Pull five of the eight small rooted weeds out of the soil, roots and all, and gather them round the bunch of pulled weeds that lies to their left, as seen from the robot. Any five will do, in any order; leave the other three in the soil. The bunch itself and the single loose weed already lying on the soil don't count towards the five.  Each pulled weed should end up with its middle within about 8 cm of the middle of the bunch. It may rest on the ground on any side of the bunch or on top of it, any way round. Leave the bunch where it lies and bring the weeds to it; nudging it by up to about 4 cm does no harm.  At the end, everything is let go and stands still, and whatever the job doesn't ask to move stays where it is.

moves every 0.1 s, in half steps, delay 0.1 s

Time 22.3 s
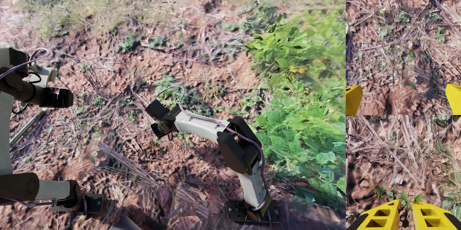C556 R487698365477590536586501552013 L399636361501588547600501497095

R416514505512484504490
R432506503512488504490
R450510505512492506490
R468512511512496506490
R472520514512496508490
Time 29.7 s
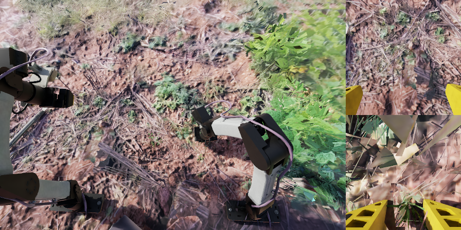C556 R540718366501594533600498504038 L399636361501588547600501497095

R504502498
R502502496
R500502496
R500502496
R500502496
hold
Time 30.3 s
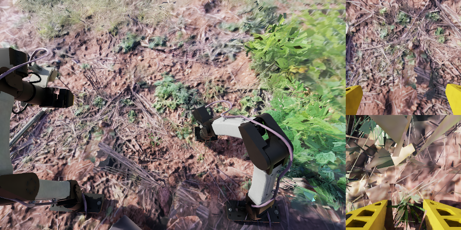C556 R540718366501594533600498503038 L399636361501588547600501497095

hold
hold
hold
hold
R500498500500500500462
R500498500500500500462
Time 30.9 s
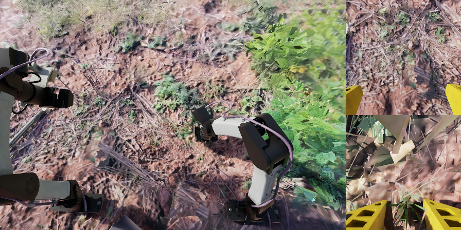C556 R540718366501595532600498503027 L399636361501588547600501497095

R500498502500500500485
R500500500500500500488
R500500500500500500488
R500498500500500500488
R500498502
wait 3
R500488500
R500474502
R500452502
R498430502
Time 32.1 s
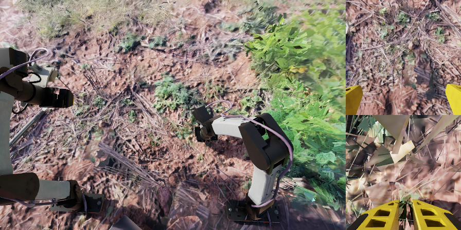C556 R540718366501595531600498503013 L399636361501588547600501497095

R486392498506492502490
R472354496510484504490
R444372493514478506490
R424412481510474504490
R411454468506472500490
